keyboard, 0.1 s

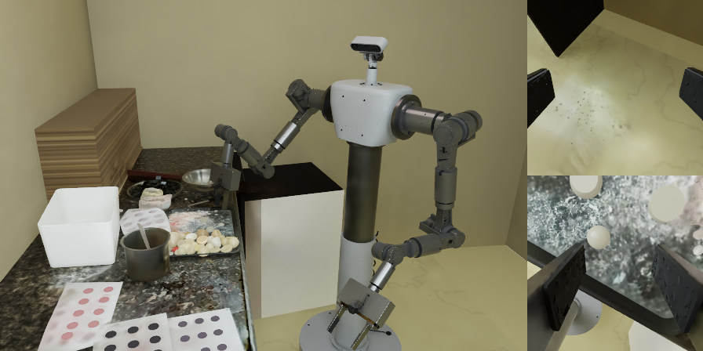R -189 782 1765, -16 98 -13, -62 0 79, 48. L 250 954 1125, -59 66 -46, -61 1 79, 94. Base. Camera 872, 0 34 94, 100 0 0

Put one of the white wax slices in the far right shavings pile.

R> x1 B 5 -1 0.5
